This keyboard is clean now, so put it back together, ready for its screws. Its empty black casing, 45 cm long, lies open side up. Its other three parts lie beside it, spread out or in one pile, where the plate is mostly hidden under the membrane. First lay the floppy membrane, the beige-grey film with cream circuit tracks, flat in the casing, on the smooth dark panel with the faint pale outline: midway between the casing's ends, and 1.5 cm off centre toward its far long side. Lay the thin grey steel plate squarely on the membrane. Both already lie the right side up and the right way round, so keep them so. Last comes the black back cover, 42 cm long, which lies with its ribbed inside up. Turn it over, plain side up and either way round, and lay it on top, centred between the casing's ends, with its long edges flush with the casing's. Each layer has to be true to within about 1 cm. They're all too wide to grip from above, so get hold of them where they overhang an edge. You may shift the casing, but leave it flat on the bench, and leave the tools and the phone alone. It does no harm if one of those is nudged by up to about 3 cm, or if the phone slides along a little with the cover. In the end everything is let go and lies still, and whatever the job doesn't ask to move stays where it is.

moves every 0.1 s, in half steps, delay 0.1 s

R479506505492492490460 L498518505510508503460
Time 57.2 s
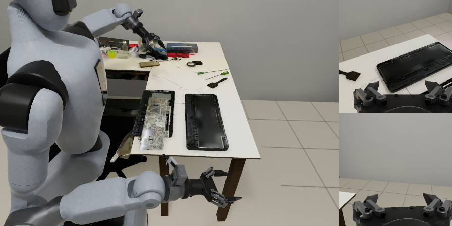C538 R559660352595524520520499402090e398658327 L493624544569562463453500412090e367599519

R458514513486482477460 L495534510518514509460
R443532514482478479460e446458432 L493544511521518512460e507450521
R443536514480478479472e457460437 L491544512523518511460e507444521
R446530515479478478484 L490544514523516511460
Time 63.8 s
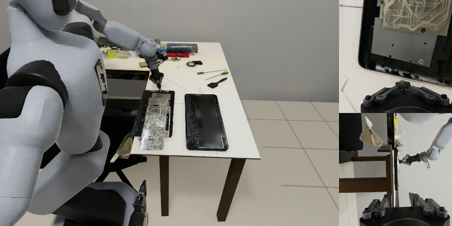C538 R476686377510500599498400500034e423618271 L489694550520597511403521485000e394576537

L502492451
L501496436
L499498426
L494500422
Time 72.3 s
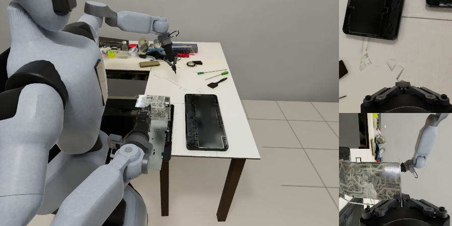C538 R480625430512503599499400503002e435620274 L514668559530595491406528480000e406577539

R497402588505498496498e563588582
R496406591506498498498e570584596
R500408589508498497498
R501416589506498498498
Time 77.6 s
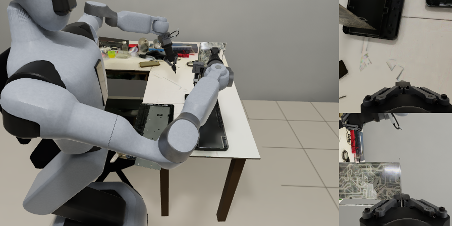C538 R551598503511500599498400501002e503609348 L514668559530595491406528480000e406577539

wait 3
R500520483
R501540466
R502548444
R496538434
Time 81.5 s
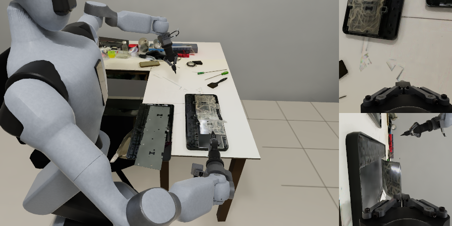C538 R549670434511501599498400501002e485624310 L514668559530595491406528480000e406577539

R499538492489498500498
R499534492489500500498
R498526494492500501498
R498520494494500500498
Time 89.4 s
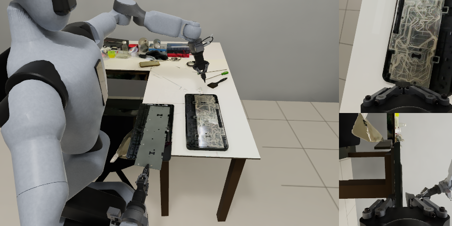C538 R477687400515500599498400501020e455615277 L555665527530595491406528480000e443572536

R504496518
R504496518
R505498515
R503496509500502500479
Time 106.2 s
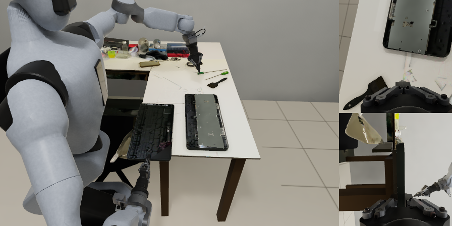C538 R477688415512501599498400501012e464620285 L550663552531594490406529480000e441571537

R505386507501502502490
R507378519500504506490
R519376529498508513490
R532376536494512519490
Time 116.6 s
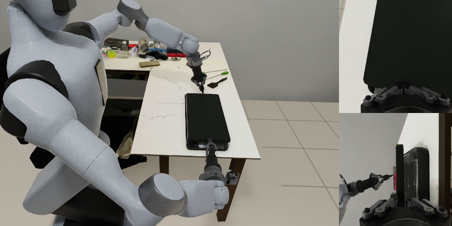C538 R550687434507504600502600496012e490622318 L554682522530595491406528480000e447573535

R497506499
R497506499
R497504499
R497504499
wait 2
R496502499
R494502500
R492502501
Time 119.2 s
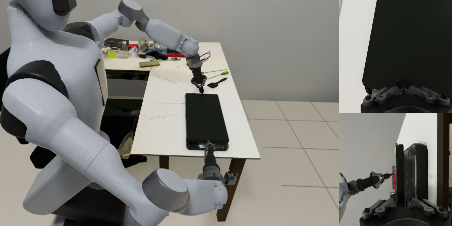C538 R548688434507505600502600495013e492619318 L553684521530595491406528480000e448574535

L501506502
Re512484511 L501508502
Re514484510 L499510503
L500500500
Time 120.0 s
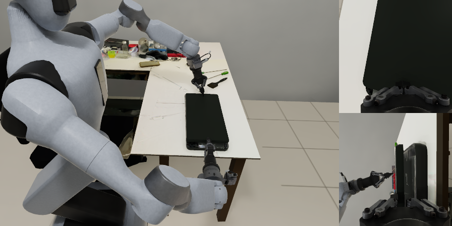C538 R548688434507505600502600495012e494617319 L554685521530595491406528480000e449574534

R500494500500500500511 L494504500
R500494500490500501508 L492506501
R500500500479500501500 L492506501
R498498501487500498500 L492506501
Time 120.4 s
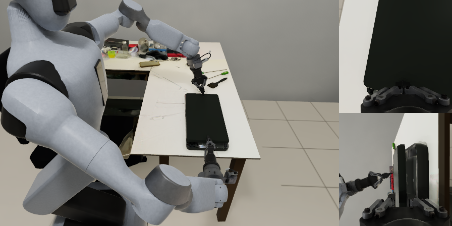C538 R548688434507510599501599490021e494615318 L555684521531595491406528480000e449574534

R496494501 L492506501
R498498501 L492506501
R500496500 L492506501
R500496500 L492506501
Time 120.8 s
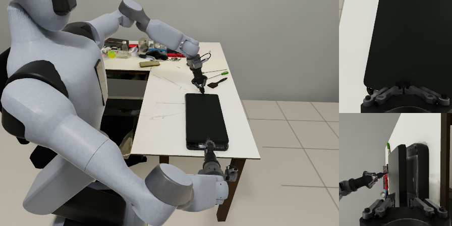C538 R548688434507514599502599486022e495612315 L555684521531595491406528480000e449574534

R501496502 L492506503
R501496502 L494506502
L494506502
L494506502
L494508502
R501498491 L494508502
R500500481 L494508502
R500504470 L494508502
R498506465e500486489 L492508503
R499508460e500486489 L492508503
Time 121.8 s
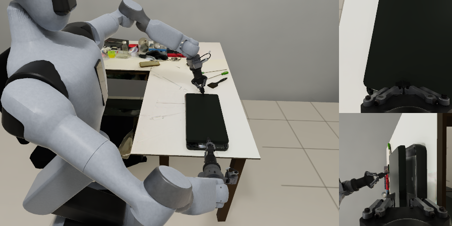C538 R548688430507513599502599487022e494611314 L555684521531595491406529480000e449574535

R500510458 L494506502
R501510449 L493480515
R500510441 L494452530
R502510457 L503454527
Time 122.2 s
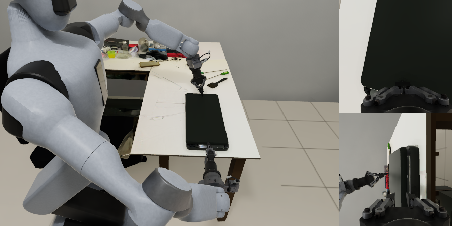C538 R547689422507512599502599487022e494609311 L552684522528595491405526481000e448574535

R501502460 L512450534500500494540
R498494452 L506448547499500496540
R501496453 L507450550501496496540
R498492458498500501540e501476485 L508456552501498496540
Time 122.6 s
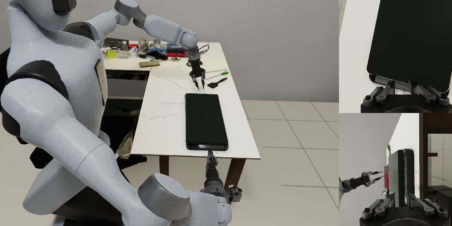C538 R548688413507513599502599487022e492607306 L551676529529595491406527481033e444572536

R494486460498498501540e500470483 L503456558499500498540
R498486452498498501540 L506456570501496497539
R498478452498500501538 L506454570501496496523
R499474454498500501526 L502456567501498496510
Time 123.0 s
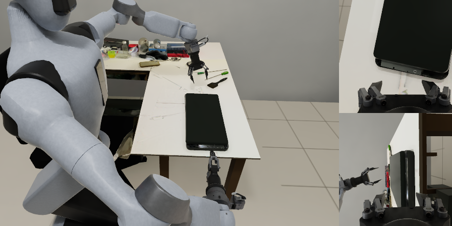C538 R547685404507513599501599487068e491602302 L551669539529595490405526481084e442571537

R499472456497500499514 L502458567
R497484473 L504470543
R496486478e506472498 L506472536
R495486480e509470501 L505474532
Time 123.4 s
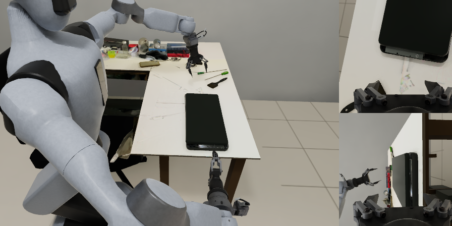C538 R547680397508513599501599487088e489598296 L549664549529595491406527480090e441571537

R498486477 L506472534
R498488482 L507476525
R498492484 L509478520
R498492488 L510480518
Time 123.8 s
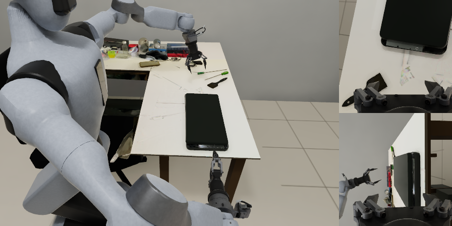C538 R547677393507514599501599486088e489593296 L549662555529595491406527480090e441570537

R498494488e509482507 L509482514
R499496490e512482511 L508482512
R499498492 L508482512
R499496492 L508482512
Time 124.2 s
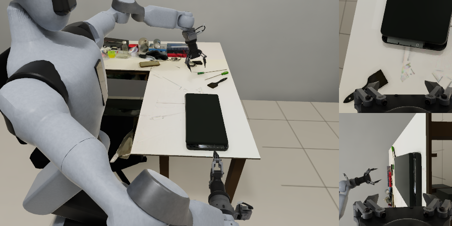C538 R547675391507514599501599486088e490590296 L548660557529595491406527480090e442570537

R499496492 L510484509
R500500494 L510486505
R499502496e507496508 L511488500
R499504498e507496508 L508488499
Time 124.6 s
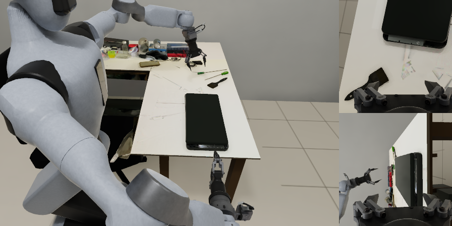C538 R547674390507513599501599486088e490589295 L548660559529595491406527480090e442570537

L509488501
L506492500
L503496501
hold
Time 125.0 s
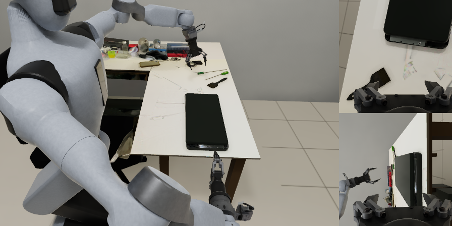C538 R547674390507514599502599486088e491589296 L549658559530595491406528480090e442570537

hold
hold
hold
hold
hold
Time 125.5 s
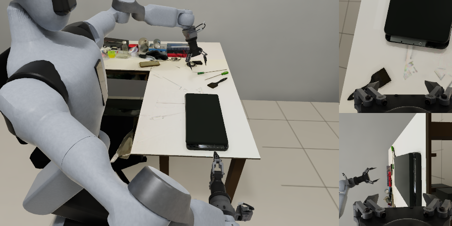C538 R547675390507514599501599486088e491589296 L549658559530595491406528480090e442570537

hold
hold
hold
hold
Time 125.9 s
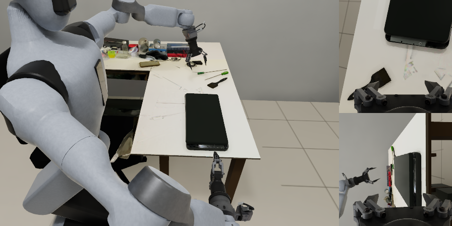C538 R547675390507514599501599486088e491589296 L549658559530595491406528480090e442570537

hold
hold
hold
hold
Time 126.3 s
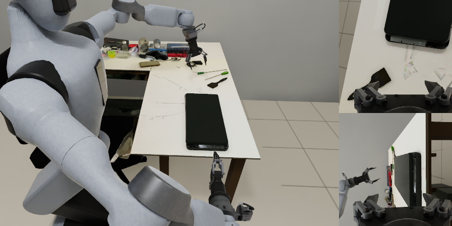C538 R547675390507514599501599486088e491589296 L549658559530595491406528480090e442570537

hold
hold
hold
hold
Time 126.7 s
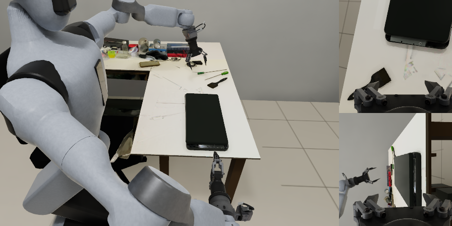C538 R547675390507514599501599486088e491589296 L549658559530595491406528480090e442570537

done
